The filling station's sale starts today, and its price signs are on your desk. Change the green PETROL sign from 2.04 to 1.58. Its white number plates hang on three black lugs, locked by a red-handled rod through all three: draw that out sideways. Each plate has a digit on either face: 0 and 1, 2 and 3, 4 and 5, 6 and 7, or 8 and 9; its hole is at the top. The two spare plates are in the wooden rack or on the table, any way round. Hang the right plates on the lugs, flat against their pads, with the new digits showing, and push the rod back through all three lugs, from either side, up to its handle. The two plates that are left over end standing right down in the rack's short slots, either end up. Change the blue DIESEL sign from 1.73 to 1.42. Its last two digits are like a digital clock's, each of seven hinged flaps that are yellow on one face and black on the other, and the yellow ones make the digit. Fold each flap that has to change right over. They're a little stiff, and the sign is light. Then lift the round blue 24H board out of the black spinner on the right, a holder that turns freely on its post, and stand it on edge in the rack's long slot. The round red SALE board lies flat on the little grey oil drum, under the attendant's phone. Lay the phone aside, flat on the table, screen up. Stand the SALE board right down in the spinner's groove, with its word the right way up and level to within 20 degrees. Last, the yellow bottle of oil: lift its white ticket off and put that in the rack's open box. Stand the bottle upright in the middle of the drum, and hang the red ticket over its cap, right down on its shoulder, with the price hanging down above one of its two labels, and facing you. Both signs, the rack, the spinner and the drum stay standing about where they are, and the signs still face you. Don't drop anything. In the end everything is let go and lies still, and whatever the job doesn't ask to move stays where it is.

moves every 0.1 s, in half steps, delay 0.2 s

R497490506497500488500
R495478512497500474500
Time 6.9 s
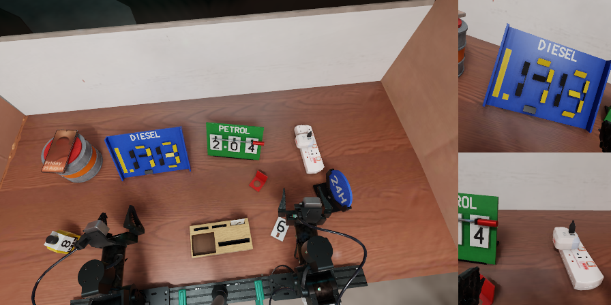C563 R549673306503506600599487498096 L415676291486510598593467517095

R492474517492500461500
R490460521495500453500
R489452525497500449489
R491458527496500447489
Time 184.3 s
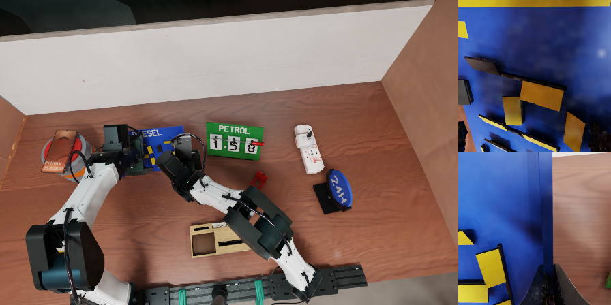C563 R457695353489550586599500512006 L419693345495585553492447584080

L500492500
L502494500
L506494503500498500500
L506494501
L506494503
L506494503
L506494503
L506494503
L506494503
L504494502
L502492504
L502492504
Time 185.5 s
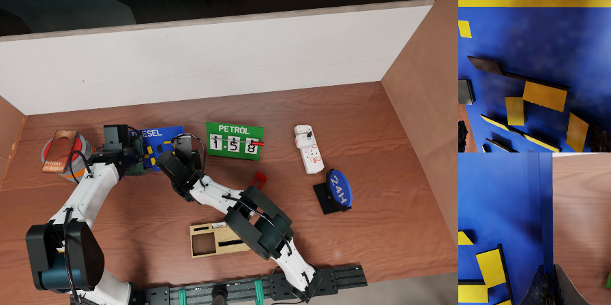C563 R457695353489550586599500512006 L419694344495585552491448585080

L501492506
L501492506
L502494504
hold
hold
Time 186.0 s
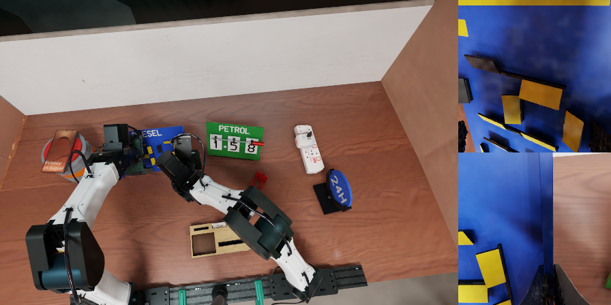C563 R457695353489550586599500512006 L419693345495585552491447585080

hold
L500498502502500500490
L500498500502500500490
L500498500502500500495
hold
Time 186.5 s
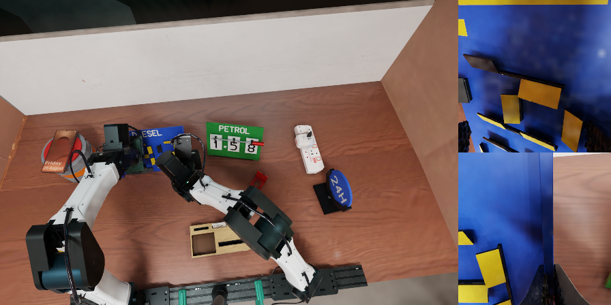C563 R457695353489550586599500512006 L419693345494585552491447585073

hold
hold
L500500498500500500490
L500500498500500500490
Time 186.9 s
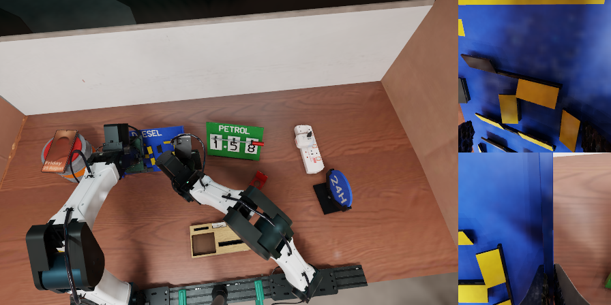C563 R457695353489550586599500512006 L419693345494585553491447584071

L500502498500500500495
L500502496
L500502496
L500502496
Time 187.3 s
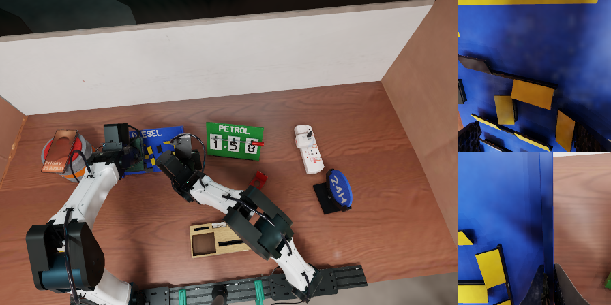C563 R457695353489550586599500513005 L419692346494584554491446584061

L501502494
L501500490
L501500490
L501500492
L501500492
L501500492
L501500494
L501500494
L501500494
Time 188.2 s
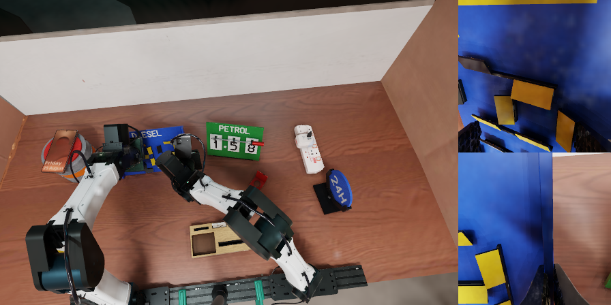C563 R457695353489550586599500513005 L419693345494584553491446584061

L500500496
hold
hold
hold
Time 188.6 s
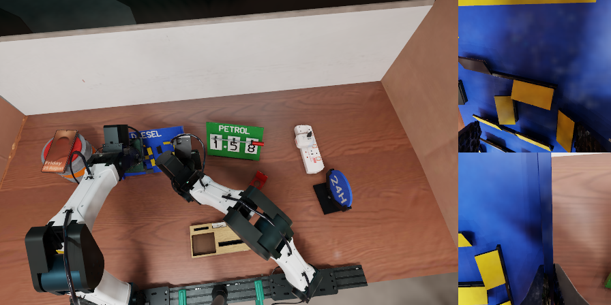C563 R457695353489550586599500513005 L419693345494584553491446584061

L500500500500500500480
L500500500500500500480
L500502498498500500490
hold
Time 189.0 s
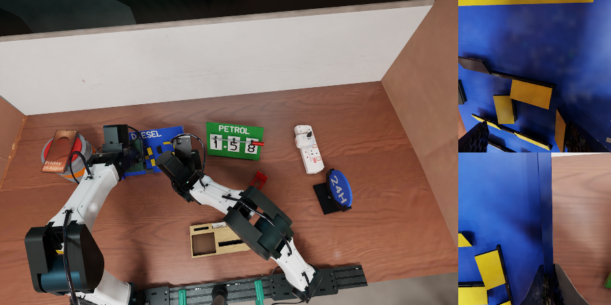C563 R457695353489550586599500513005 L419692345494584554491446584046

hold
hold
L502502500498500500480
L500502500500500500480
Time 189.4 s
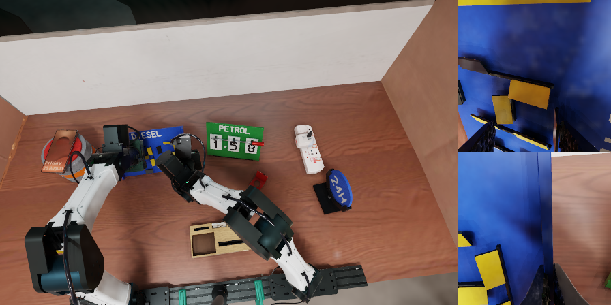C563 R457695353489550586599499513005 L419692345494584554491446584041

L502504498498500500490
R502498502 L502510496
R504500502 L502510496
L502508498
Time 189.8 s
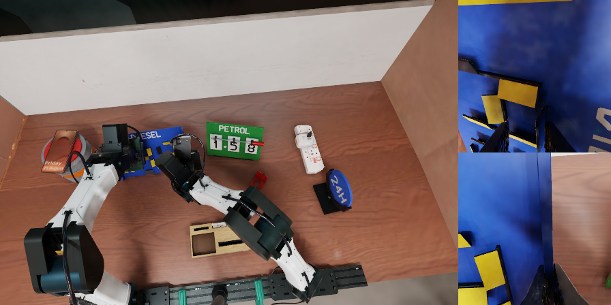C563 R457695352489550586599499513005 L419691345494583555491445583022

L502508498
L502506498
L500506502
L500504502
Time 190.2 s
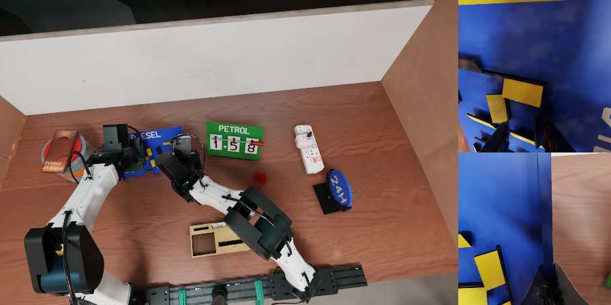C563 R457695352489550586599499513005 L419692344494584554491446584022

L500504504
L500504504
L500504502
L500504502
L500504502
hold
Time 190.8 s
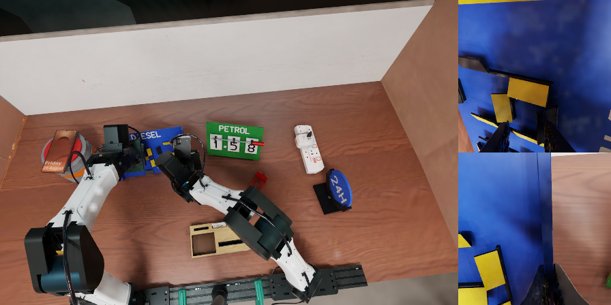C563 R457695352489550586599499513005 L419692344494585553491447584022

hold
L500496504
L500494504
L500494504
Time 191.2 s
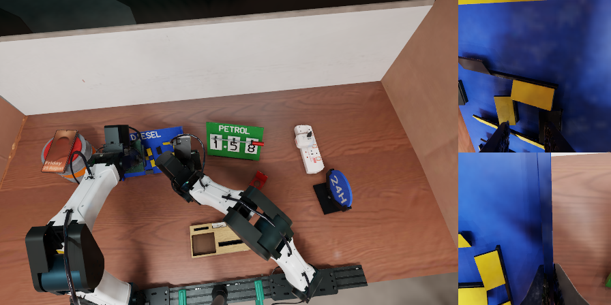C563 R457695352489550586599499513005 L419693344494585552491447585022

L502480484502494498500
L506466466502488498500
L506466466504490498500
L500460480506492501500
L493464493508494503500
L492472495506496503500
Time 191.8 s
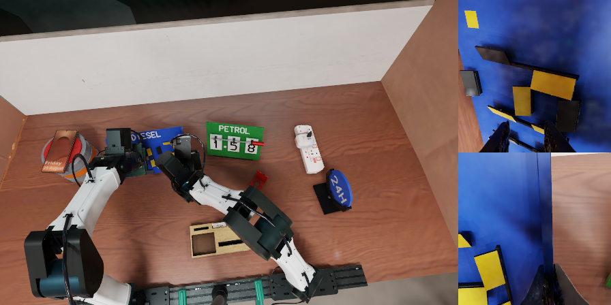C563 R457695352489550586599499513005 L421693341494586551488449585022

L492472495506496503500
L494472495506498503500
L494476495
L496484496
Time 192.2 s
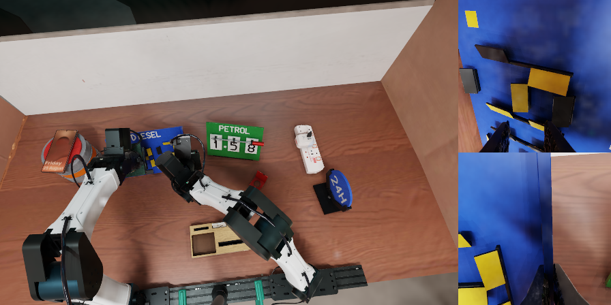C563 R457695352489550586599499513005 L421691340493585552487448584022

L496496496
L498502498
hold
hold
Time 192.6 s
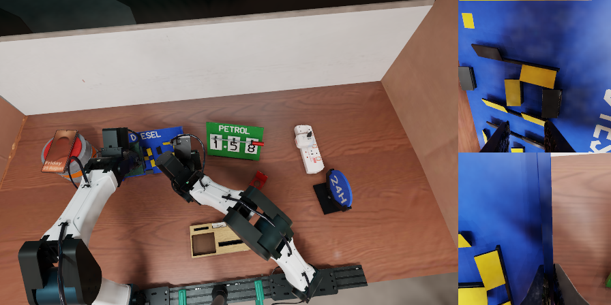C563 R457695352489550586599499513005 L420689340492584554486446583022

hold
L488496503503512508500
L479492506508524515500
L473490507512536523500
L467486507515542528500
L468488503515546532500
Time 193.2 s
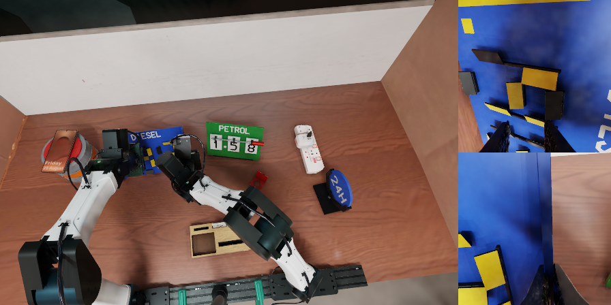C563 R457695352489550586599499513005 L419689340492583555493444583022

L472490501512548536500
L474490499512548538500
L474488499512548538500
L474486499512548539500
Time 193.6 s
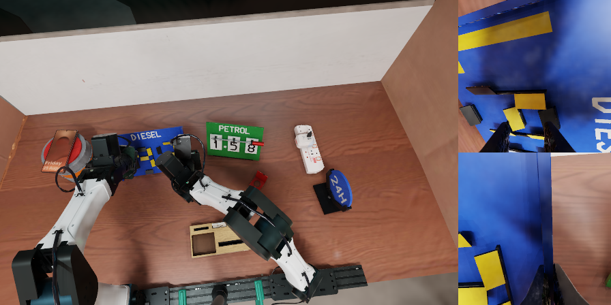C563 R457695352489550586599499513005 L413688340490577563518440578022

L472486499512548541500
R503494494500502500519 L474486497511546543500
R507486489502504500519 L474486495511546543500
R506470481504504502510 L476484495511544543500
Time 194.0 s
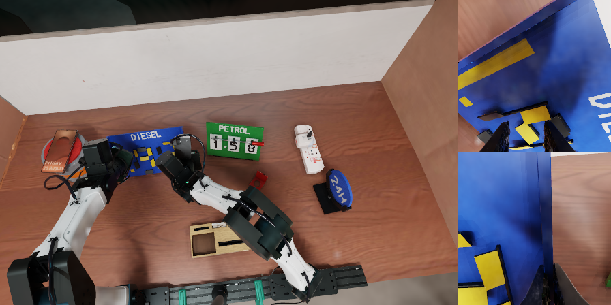C563 R457696352489551586599499513009 L408687339489572569545442568022

R499448476508502505500 L476484495511544545500
R493424457512504505500 L478484496511542547500
R490408445513508505500 L479484494511542547500
R464426464518520502509 L479484494509538547500
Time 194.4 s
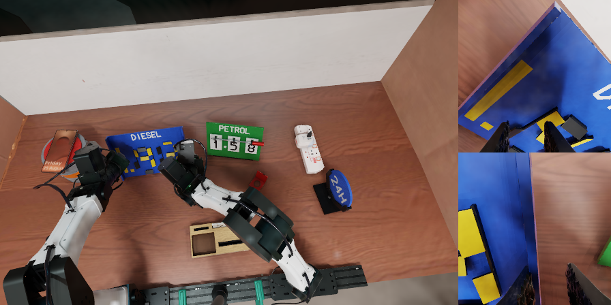C563 R459700347491555583599497513023 L403686338488565575568451554022

R443452490522532498509 L477484491509536547500
R444462514524532503500 L484486496508528537500
R446478512528536501519 L483486494508528539500
R447482504533538495519 L481484494507528543500
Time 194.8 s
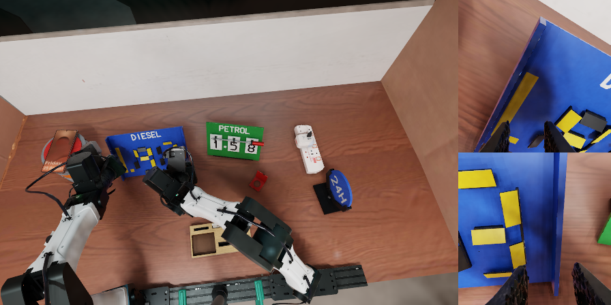C563 R454696340497554584599493508032 L399684336486559579585466540022

R438476495540538498527 L483484492507530545500
R443476488544532501519 L489482493508530541500
R455472489542528503509 L494484495506528537500
R476464499534522504500 L498488500505520525500
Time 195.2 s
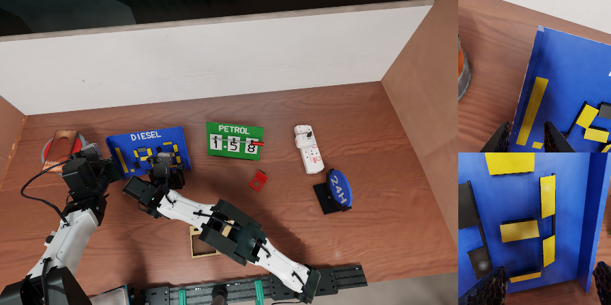C563 R445700338512546588599486493065 L396683334484554583594483529022

R482466502531518507500 L499494508504516517500
R482470502528514505500 L497500514503512510500
R478480498526510503500 L494504515503510508500
R477486493522508502500 L494510515501508506500
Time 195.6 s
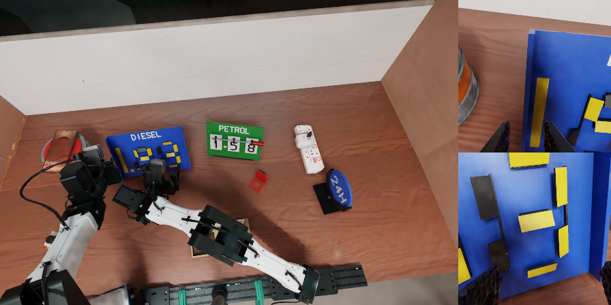C563 R442701337520537591598487483070 L395682334484551585598495521022

R479486494520508502500 L494516515499508506500
R478482496520508502500 L494518515500508504500
R478482496522506502500 L492516517500508504500
R480482496520506502500 L494514515500506504500
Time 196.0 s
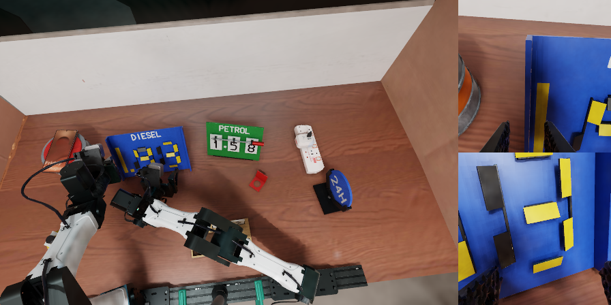C563 R440703336523532592597487480070 L395682335484549585598498519022

R482478498518504502500 L495510513500506502500
R484474500516504502500 L495504512
R486472500514504502500 L495502512
R486474500512504501500 L495502512
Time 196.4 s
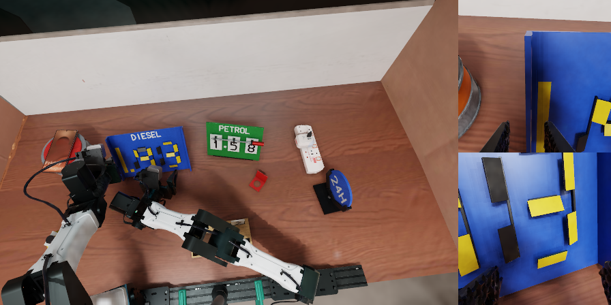C563 R439704335524529593597488479070 L395683336484550585598500518022

R486474500512504501500 L497502512
R490480499510502501500 L497498512
R496486498508502501500 L499492510
R498494500 L499488510
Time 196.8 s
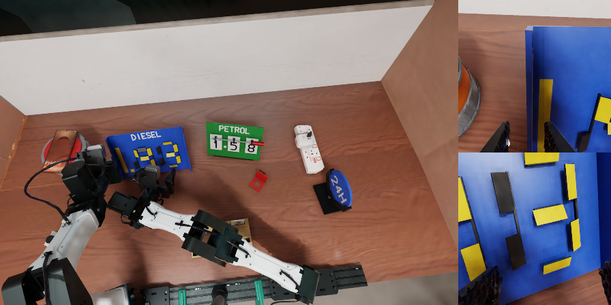C563 R438702335525526593597489477070 L394685336485551585599500517022

L499488508
L497492506
hold
hold
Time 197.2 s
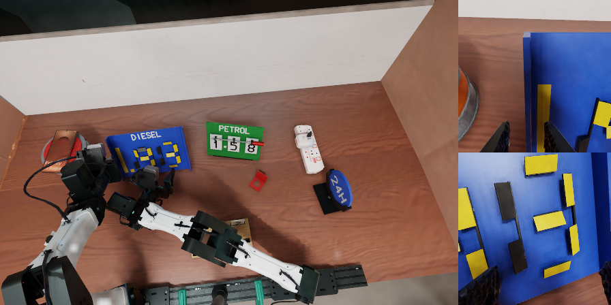C563 R438701335526523594597490476070 L394684337486550586599500516022

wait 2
R505506513 L498508514
R510510521 L497516524
R518516524495500493500 L497520526
R522522520493500487500 L502520522
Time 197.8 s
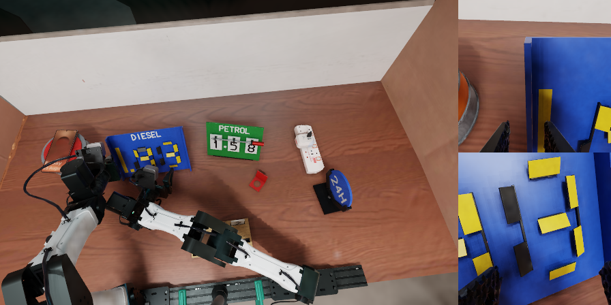C563 R436700336524522594597495476070 L394684338486549586599500516022

R520518522493500491500 L502512520
R520520522493500491500 L504510519
R520522518493500491500 L504508515
R520526518493500491500 L503508512
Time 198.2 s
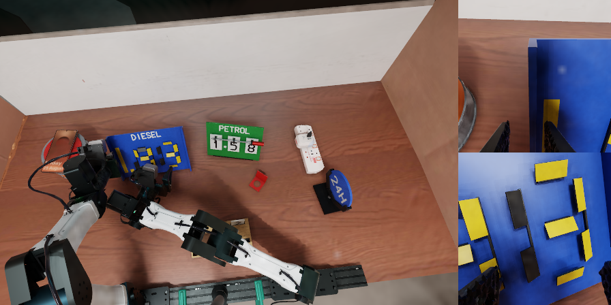C563 R435700337524522595597495477070 L392687342486549586599500516022

R522532518493500491500 L504508515
R524534521491500491500 L504510517
R526534519491500489500 L507510513
R524530517491502491500 L507506507
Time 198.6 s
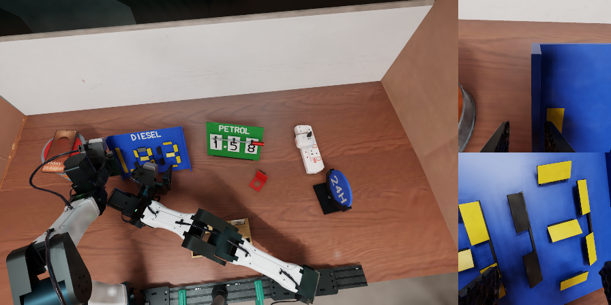C563 R435700339523522595597496477070 L392688344486549586599500516022

R523528513493500491500 L510502505
R519526510493500493500 L510500503
R519524510493500493500 L510502503
R519520510493502491500 L510504503
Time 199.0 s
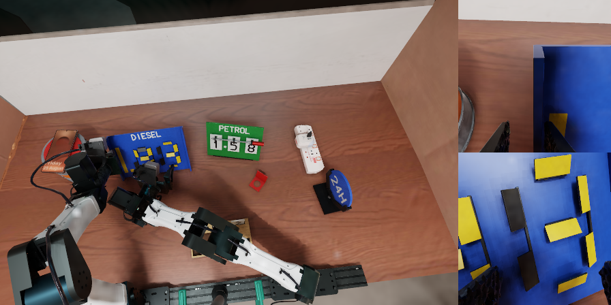C563 R436702340524522595597495477070 L391689345486549586599500516022

R517516510495502493500 L508504501
R509510507 L502504500
R504508500
R500506498
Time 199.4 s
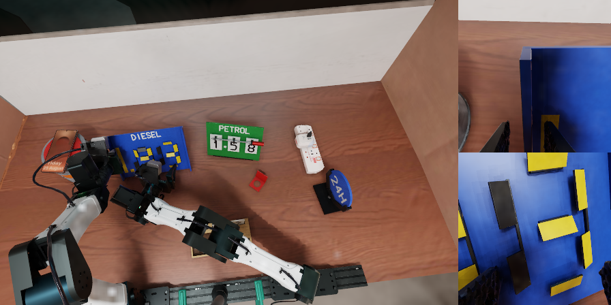C563 R438703341525524594597491477070 L393689346487549586599500515022

hold
hold
hold
L502500498500502500484
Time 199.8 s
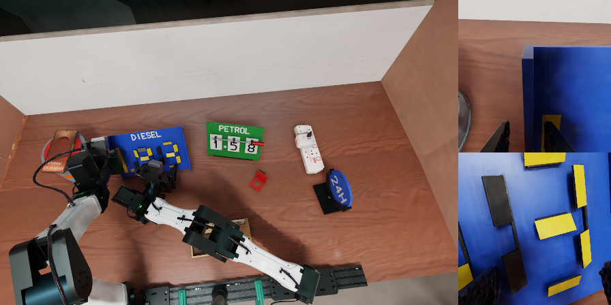C563 R439704341525524594597490477070 L392689346486549586599500516022

L502500498500502500484
L502502498500500500495
hold
hold
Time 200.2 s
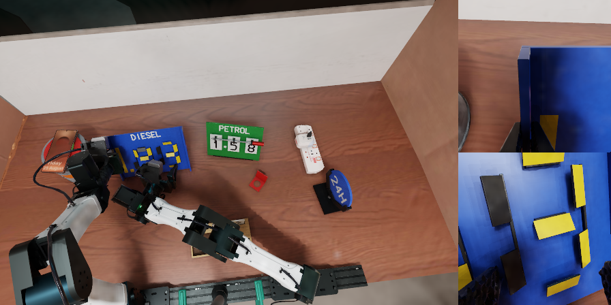C563 R439704341525524594597490477070 L393689346486549586599500516005

hold
L500502498500500500507
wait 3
R500498500500500500474
R500498500500500500474
R500498500500500500488
R504498500 L496502498
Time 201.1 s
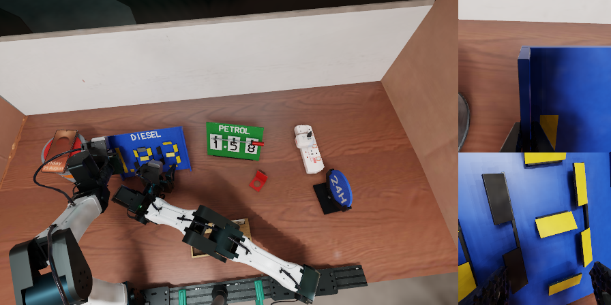C563 R438705341525524594597491477050 L393689346487549586599500515005

R504498500 L496502498
hold
R504498500500500498474
R504498500500500498474
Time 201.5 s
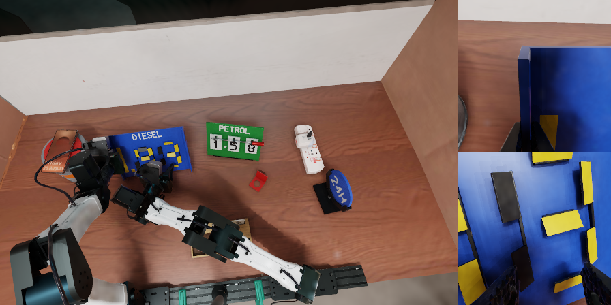C563 R438705341524524594597491477044 L394689346487549586599500515005

R508498503500502498488 L494502497
R506492505 L494502497
R503490506 L494502497
R501490506 L496500498
